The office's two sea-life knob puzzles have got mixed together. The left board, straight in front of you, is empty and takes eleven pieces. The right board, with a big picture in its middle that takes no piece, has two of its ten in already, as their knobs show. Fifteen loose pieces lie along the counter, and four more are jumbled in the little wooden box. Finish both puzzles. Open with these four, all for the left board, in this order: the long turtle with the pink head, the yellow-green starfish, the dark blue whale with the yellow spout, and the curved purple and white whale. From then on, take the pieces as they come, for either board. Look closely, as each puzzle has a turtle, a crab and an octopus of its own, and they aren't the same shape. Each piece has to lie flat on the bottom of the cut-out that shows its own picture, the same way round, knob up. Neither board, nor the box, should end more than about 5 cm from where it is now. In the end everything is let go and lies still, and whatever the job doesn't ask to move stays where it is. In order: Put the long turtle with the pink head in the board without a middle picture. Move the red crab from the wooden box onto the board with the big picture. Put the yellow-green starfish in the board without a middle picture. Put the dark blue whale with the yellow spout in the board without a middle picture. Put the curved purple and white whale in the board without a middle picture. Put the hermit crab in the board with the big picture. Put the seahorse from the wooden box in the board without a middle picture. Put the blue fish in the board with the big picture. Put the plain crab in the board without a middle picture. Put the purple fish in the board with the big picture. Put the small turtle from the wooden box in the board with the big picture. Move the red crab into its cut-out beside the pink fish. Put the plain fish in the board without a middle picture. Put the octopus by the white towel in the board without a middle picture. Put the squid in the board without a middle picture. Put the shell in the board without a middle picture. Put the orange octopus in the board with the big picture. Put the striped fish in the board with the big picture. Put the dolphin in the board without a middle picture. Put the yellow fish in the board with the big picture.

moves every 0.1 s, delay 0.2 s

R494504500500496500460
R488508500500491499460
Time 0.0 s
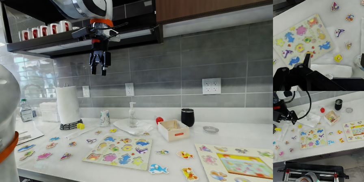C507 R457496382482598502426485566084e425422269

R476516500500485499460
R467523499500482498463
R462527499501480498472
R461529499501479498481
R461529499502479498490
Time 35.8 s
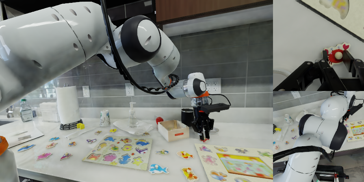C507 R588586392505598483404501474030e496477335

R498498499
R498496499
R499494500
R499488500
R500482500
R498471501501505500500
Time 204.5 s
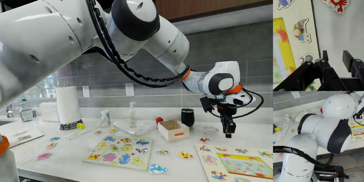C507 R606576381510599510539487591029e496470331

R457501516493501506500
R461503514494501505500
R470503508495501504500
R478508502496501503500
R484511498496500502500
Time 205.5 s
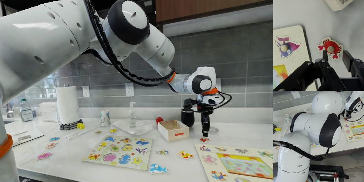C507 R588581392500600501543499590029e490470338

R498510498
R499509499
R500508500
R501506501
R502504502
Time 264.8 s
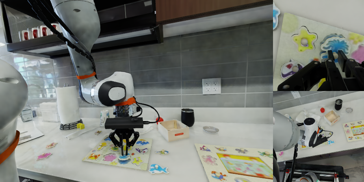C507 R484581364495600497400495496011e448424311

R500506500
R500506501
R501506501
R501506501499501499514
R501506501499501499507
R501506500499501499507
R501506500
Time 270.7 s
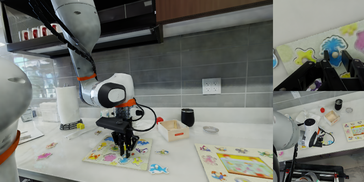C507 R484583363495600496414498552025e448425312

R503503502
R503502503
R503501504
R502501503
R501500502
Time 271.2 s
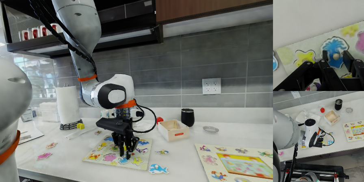C507 R484584363495600496415498553030e448425313

hold
hold
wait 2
R498500501500500500491
R496500502500500500491
R495500502500500500487
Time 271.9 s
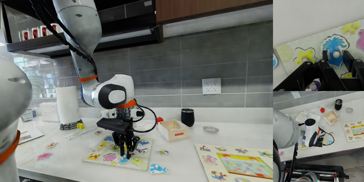C507 R485584364496600496414498552030e448425314

R494500502500501500494
R495500501500501500495
R496500501
R497500500
R497500500
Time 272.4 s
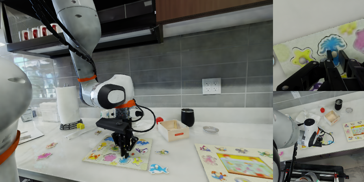C507 R484584364495600496414498551015e448425314

R497500500500502500515
R497500500500501500515
R497500500500501500512
R498500500
hold
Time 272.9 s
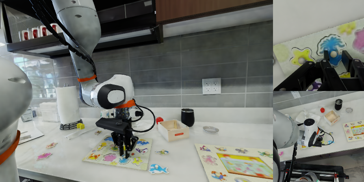C507 R483584365495600496414498551028e448425314

hold
hold
hold
hold
hold
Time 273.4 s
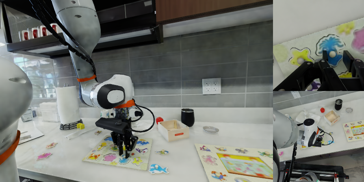C507 R483584365495600496415498552030e447425314

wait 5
R500497499
R500495499
R500488499
R500482499
R492473500500498500500
R482467499500496500500
R469469499500494501500
R459474499500492501500
R453481498499491501500
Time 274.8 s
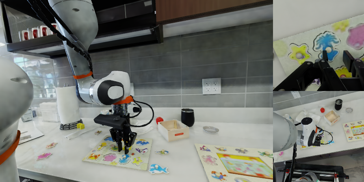C507 R481579366497600497414499550030e446424309

R451487498499491501500
R452491498499491500500
R454492498499491500500
R456493499499490500500
R456493500499490499500
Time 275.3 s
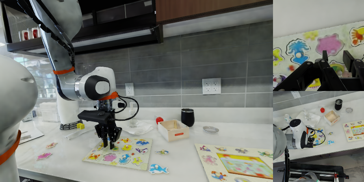C507 R464575368497600498409498541030e441421301

R456494501499491499500
R456494502500491499500
R457495502500491499500
R457495503500491499500
R457495503500491500500
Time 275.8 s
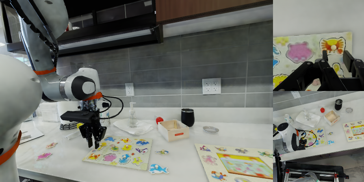C507 R446575370498600497404499530030e437421299

R456495504501491500500
R456495505501492500500
R456495506501492500500
R456496507501492500500
R456496509501491500500
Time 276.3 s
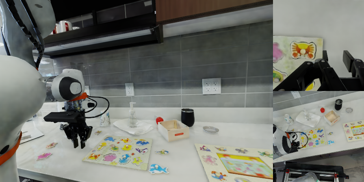C507 R429575371499600497402499518030e434421299

R455497510500491500500
R455498511500492500500
R454500511499492500500
R454501510499492500500
R453502510499492499500
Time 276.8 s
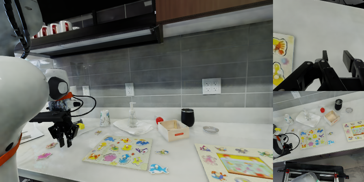C507 R413573372499600500400499506030e430421300

R453503510499491499500
R454504510499491499500
R455506511499491499500
R457510511498491499500
R461512511498491499500
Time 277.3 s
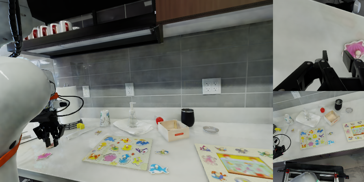C507 R395573374499600501400499495030e427422304

R470512510498493499500
R478516509499494498500
R485519509499495498500
R489520508500496499500
R492518507499497499500
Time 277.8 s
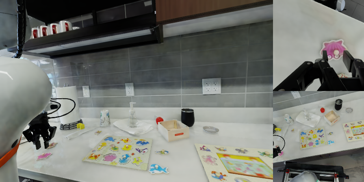C507 R383576375499600500401499486030e423424311

R495516507
R497513508
R499512508
R500511508
R501511507
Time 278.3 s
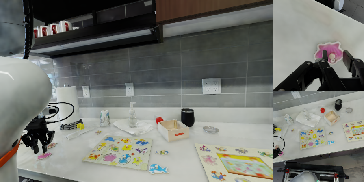C507 R380582375499600499401499483030e421427318

R501510507
R501508507
R501505507
R501503507
R501502507
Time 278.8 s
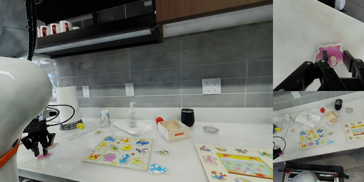C507 R380585376499600499401499483030e420428321

R501501507
R501502507
R501502506
R501502503
hold
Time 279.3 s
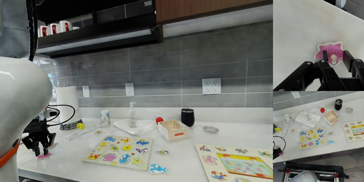C507 R380585377500600500401500483030e420429321

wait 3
R501498499
R501498499
R501498499
hold
hold
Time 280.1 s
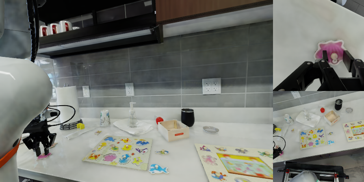C507 R380586378500600499401500483030e419429323

hold
R500498500501500500470
R500499500501500500470
R500499500501500500473
R501499500501500500482
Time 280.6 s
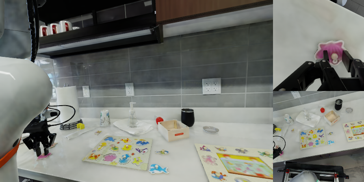C507 R380586377500600499401500483027e419429323

R501499500500500500489
R501499500500500501489
R501499499500500501489
hold
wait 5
R499497500
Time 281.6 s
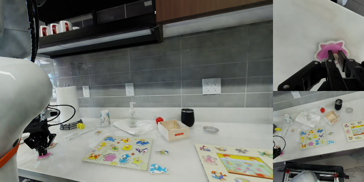C507 R380586378501600499401500484011e420429322

R498494500
R499487501
R499481500
R507472499500501500490
R514465497499502499490
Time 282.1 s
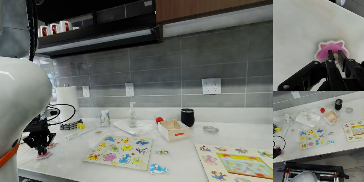C507 R380584378499600500401499483011e420428320

R527468495498504500490
R536473493498505500490
R543482491498505501490
R546489490497505501490
R547494490497505501490
